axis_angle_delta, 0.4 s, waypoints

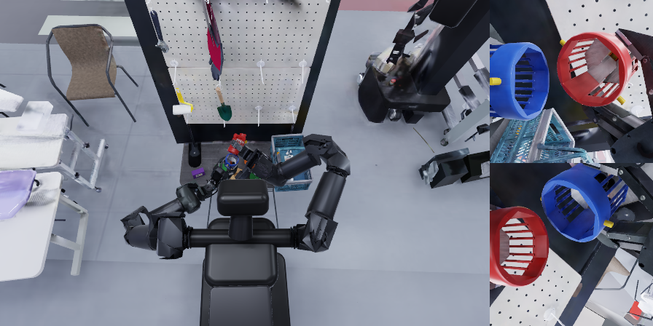R 500 27 357, 76 54 -36, -6 61 79, 62. L 457 66 247, 84 -51 -19, -55 -80 -26, 62. Camera -184 -17 1480, 46 1 -89, 0 -100 0

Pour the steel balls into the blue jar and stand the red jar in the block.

right position: 1.3 -1.9 0.5; rotation: 0.78 0.51 -0.36 14.2; gripper: 2.1
left position: 0.0 0.0 0.0; rotation: -0.38 0.49 0.78 0.1; gripper: 2.1
